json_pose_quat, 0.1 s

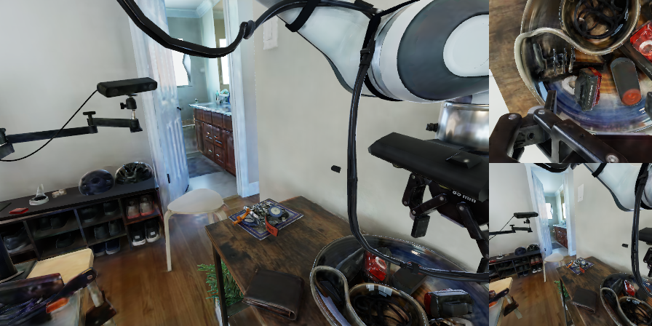R 661 -236 136, 0 2 -100, 25 97 2, 88. Camera 299 -366 389, 39 86 -33, 90 -43 -6
{"arm": {"position": [0.661, -0.236, 0.136], "rotation": [0.002, -0.125, -0.992, -0.008], "gripper": 0.088}}

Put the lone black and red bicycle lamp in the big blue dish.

{"arm": {"position": [0.656, -0.237, 0.138], "rotation": [0.003, -0.120, -0.993, 0.001]}}
